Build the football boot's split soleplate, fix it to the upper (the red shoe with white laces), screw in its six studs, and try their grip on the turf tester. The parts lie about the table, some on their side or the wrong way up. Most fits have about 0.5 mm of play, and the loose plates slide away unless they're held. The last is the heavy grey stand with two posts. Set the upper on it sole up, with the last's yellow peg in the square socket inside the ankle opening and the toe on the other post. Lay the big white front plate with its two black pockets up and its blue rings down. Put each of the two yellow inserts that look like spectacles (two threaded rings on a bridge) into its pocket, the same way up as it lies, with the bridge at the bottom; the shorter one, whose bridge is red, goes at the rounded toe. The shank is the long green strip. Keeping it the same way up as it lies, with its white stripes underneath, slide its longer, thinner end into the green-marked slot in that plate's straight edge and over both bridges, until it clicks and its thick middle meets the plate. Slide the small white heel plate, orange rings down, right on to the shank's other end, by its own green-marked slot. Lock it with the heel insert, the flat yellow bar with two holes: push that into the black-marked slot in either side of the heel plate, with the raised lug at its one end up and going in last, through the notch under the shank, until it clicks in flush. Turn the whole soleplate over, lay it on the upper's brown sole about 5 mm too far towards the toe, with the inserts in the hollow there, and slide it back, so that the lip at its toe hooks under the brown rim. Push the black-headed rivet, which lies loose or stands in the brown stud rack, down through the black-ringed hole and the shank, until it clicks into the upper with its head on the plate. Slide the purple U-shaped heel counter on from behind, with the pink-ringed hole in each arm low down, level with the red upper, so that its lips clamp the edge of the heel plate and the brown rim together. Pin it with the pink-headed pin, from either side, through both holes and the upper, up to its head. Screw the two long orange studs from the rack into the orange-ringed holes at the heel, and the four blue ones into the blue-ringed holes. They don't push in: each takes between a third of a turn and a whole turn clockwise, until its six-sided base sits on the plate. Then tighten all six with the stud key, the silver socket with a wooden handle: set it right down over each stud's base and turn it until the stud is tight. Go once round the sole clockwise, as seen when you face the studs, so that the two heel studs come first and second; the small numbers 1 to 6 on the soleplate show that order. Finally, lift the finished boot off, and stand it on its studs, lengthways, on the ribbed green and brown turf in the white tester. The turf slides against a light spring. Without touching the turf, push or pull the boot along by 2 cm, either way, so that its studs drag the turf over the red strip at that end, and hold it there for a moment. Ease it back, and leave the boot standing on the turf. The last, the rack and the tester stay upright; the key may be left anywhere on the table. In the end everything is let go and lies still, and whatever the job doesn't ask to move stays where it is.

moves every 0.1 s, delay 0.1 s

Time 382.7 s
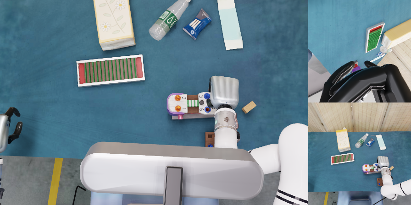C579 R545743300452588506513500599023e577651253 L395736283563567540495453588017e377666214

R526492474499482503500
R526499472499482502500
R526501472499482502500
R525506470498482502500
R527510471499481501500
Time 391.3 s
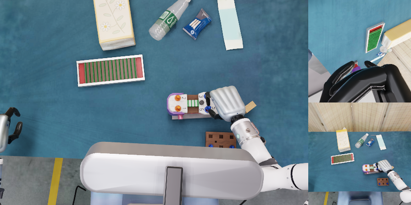C579 R544749292441580491475492597012e595656242 L395736283563567540495453588017e377666214

R500504497517499506492
R499502496516500506492
R499502495515500505492
R499502495508500503492
R499501495
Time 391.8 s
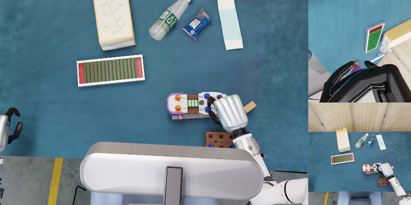C579 R544751291434574512477465591012e600676234 L395736283563567540495453588017e377666214

R501499497
R501500496
R500500497492499498493
R499500499485500496493
R499501502482499494493
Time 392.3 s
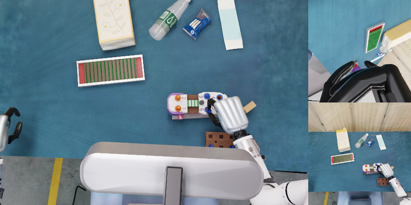C579 R544751289434575508477470593012e600673235 L395736283563567540495453588017e377666214

R499502503481499494493
R499502503482500494493
R499502502484500495493
R499502501491500498493
R499502500497499499493
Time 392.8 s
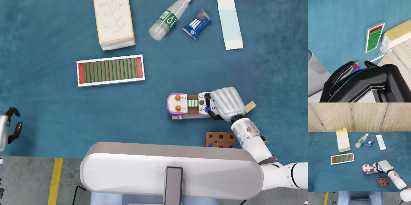C579 R544751291440579486475499597012e595654243 L395736283563567540495453588017e377666214

R500502499
R500502499
R500502498
R500502498
R500502498
R500502498
R500502498
R500502498
R500502498
R500502498
R500502498
R500502498
R500502498
R500497498
R500492498
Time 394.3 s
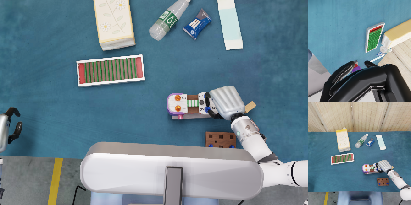C579 R543751292441579484475500597012e594652243 L395736283563567540495453588017e377666214

R500493499
R501496501
hold
hold
hold
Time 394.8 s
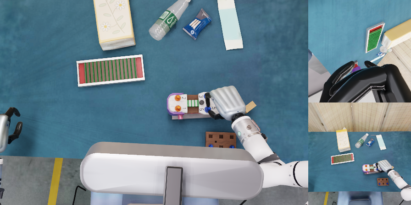C579 R544749291441579484475501597012e595652242 L395736283563567540495453588017e377666214

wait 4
R500502500506500502493
R501505499512500504493
R501507496516500505493
R500505497518500505493
R499503497516500505493
R499503496514500505493
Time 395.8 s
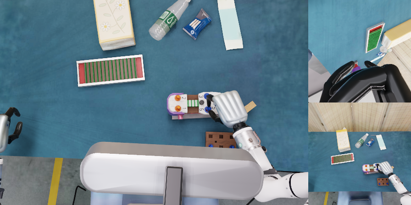C579 R544750291437578501475479595012e599666238 L395736283563567540495453588017e377666214

R499502495508500503493
R499502494
R500500497
R500500496
R500501497492500498493
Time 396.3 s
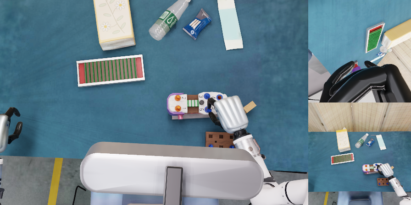C579 R544751290434574511476466591012e600675234 L395736283563567540495453588017e377666214

R500501499485500495493
R499502501481499494493
R499503502481499494493
R499503502483499494493
R499503502484500495493
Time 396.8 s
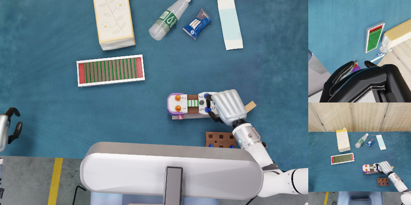C579 R544751291439579490475492596012e597659241 L395736283563567540495453588017e377666214

R499503500490500497493
R499504500497500499493
R500503499
R500503498
R500502498
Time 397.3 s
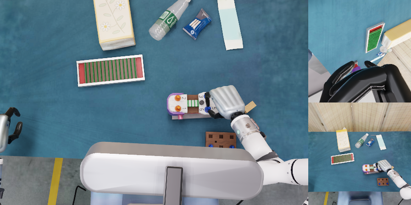C579 R544751292442579482475503597012e594651244 L395736283563567540495453588017e377666214

R500502498
R500502498
R500502498
R500502498
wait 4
R499501499499500500514
R499501499499500500507
hold
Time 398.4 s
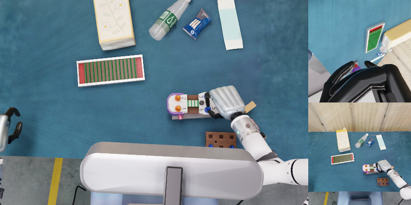C579 R544752291441579482475503597012e594651244 L395736283563567540495453588017e377666214

hold
hold
hold
R500500499500499500516
R500500499500499500516
R501499501500500500510
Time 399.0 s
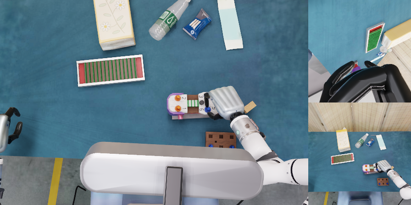C579 R543752290442579481474505596019e593651244 L395736283563567540495453588017e377666214

R502497505
R502497505
R501497504
R500497503
R500498502
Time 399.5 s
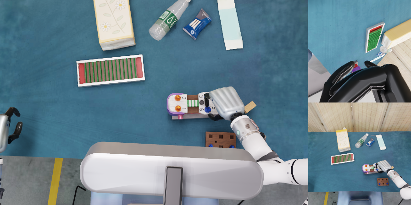C579 R544753291442579481474505597023e594651244 L395736283563567540495453588017e377666214

hold
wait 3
R500501500505499501500
R501502499510497502500
R501504496511497502500
R501504496511497502500
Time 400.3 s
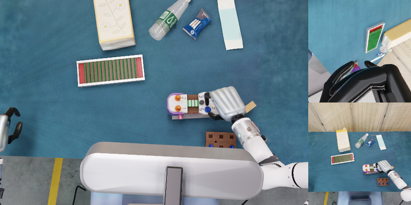C579 R544752292441579486473497596023e596655242 L395736283563567540495453588017e377666214

R499504497506498502484
R499505497501499501484
R499502499500500500493
R499502498
R499502499496500498500
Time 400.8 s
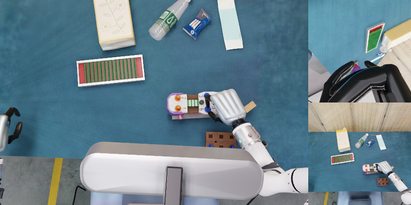C579 R544753291440580492470487594013e598661240 L395736283563567540495453588017e377666214

R499502499493500496500
R499501500491500495500
R499501500491500495500
R499501499495500497500
R500502498
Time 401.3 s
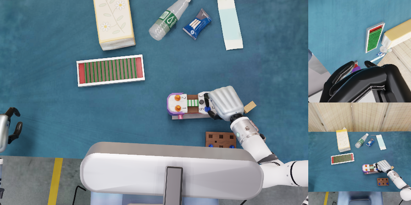C579 R544753292445582484470498595013e594654243 L395736283563567540495453588017e377666214

R500502498
R500502498
R500502498
R500502498
R500502498
R500502498
R500502498
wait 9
R499501500
hold
R499501500499496499500
R499501500499492499500
R499501499500489499500
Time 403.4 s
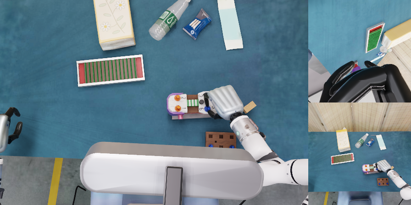C579 R544753292446582482468500595013e594653243 L395736283563567540495453588017e377666214

R499501498500489500500
R500500498500489500500
R499499500501489499500
R499498501501493499500
R499498500501497499500
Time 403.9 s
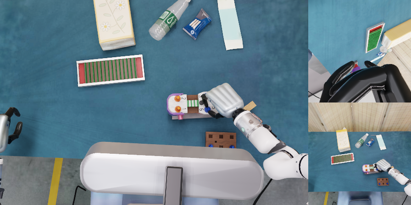C579 R544754292449582472453500588013e595652242 L395736283563567540495453588017e377666214

R499498500
R499498501
R499498501
R499498501
R499498501
R499498501
